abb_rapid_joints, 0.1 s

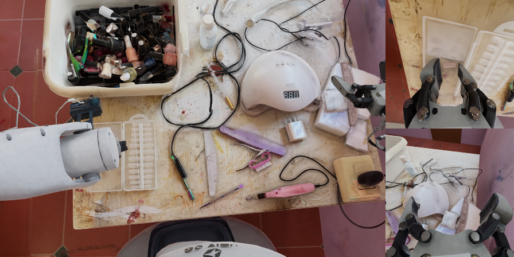R joints -107 -59 119 -126 -43 -15 48, 453 -350 190, 93 24 -29, 25 -97 -1, 126. L joints -12 -48 46 -117 -70 49 4, 360 212 14, 24 5 -97, 18 -98 0, 31. Camera 169 24 853, 26 -2 -96, -9 -100 0
T_ROB_R: MoveAbsJ [-107.4,-59.2,119.4,-126.5,-43.3,-15.2,48.1], vmax, fine, tool0;
T_ROB_R: g_MoveTo 126.2;
T_ROB_L: MoveAbsJ [-12.3,-48.4,46.4,-117.1,-69.6,48.6,3.9], vmax, fine, tool0;
T_ROB_L: g_MoveTo 31.1;

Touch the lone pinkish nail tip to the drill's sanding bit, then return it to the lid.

T_ROB_L: MoveAbsJ [-13.6,-49.8,48.3,-116.9,-71.7,47.0,4.9], vmax, fine, tool0;
T_ROB_L: g_MoveTo 30.7;
